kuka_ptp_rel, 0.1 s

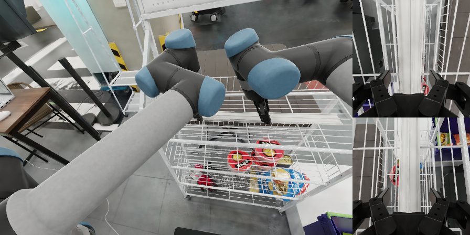R joints -163 -69 70 -83 -113 109, 578 -137 947, 0 -41 -91, -100 1 0, 66. L joints -213 -74 77 -97 -96 -123, 582 93 945, 0 -14 -99, 100 -1 0, 66. Camera 183 32 1400, 60 26 -75, 18 -97 -19

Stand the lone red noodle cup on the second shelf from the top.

L: GRIP(66.3)
